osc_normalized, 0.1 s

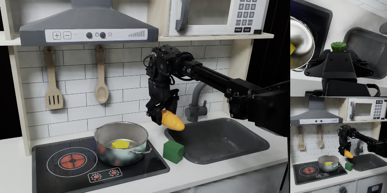R 382 0 80, 11 -17 -98, 25 -95 20, 34. Camera -99 289 356, 83 -41 -38, -42 -90 4

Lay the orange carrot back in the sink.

[-0.013, -0.082, -0.041, -0.001, 0.010, -0.070, 1.00]
